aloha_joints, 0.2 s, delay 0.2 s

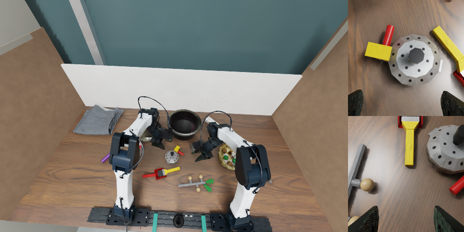R joints 12 110 79 -68 -41 -103, 292 -77 122, -24 62 -75, 93 36 -1, 47. L joints -10 118 98 -75 33 100, 358 99 137, -15 -52 -84, -95 30 -1, 67. Camera -84 45 882, 67 1 -74, 5 -100 2
[-0.181, 2.057, 1.713, -1.303, 0.568, 1.737, 0.73, 0.207, 1.918, 1.386, -1.193, -0.718, -1.791, 0.52]

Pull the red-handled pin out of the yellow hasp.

[-0.235, 2.084, 1.756, -1.356, 0.530, 1.819, 0.72, 0.207, 1.918, 1.386, -1.193, -0.718, -1.791, 0.52]
